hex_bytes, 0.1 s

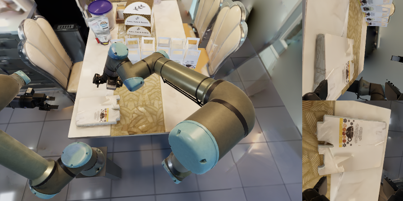R -255 733 504, -41 91 7, -91 -40 -13, 87. L -573 836 461, 95 29 10, 28 -96 9, 88. Camera 971, -1 87 49, 100 1 0

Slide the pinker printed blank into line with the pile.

done
